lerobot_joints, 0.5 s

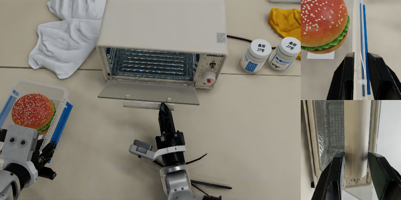R joints -44 -28 73 -8 -35 63 -30, 352 -36 92, 97 20 15, -16 1 99, 28. L joints -3 61 34 -38 -100 72 35, 261 211 96, 76 -18 -63, -21 -98 1, 15. Camera 92 -13 654, 45 1 -89, 3 -100 0
{"right_j1.pos": -44.4, "right_j2.pos": -27.8, "right_j3.pos": 73.1, "right_j4.pos": -8.2, "right_j5.pos": -34.5, "right_j6.pos": 63.5, "right_j7.pos": -30.0, "right_grip.pos": 35, "left_j1.pos": -3.2, "left_j2.pos": 60.7, "left_j3.pos": 33.6, "left_j4.pos": -38.4, "left_j5.pos": -99.9, "left_j6.pos": 71.9, "left_j7.pos": 34.8, "left_grip.pos": 19}

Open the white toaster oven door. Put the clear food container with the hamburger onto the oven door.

{"right_j1.pos": -44.2, "right_j2.pos": -27.7, "right_j3.pos": 73.4, "right_j4.pos": -8.2, "right_j5.pos": -35.1, "right_j6.pos": 64.0, "right_j7.pos": -29.6, "right_grip.pos": 21, "left_j1.pos": -3.2, "left_j2.pos": 60.7, "left_j3.pos": 34.7, "left_j4.pos": -38.0, "left_j5.pos": -99.1, "left_j6.pos": 72.1, "left_j7.pos": 33.8, "left_grip.pos": 0}
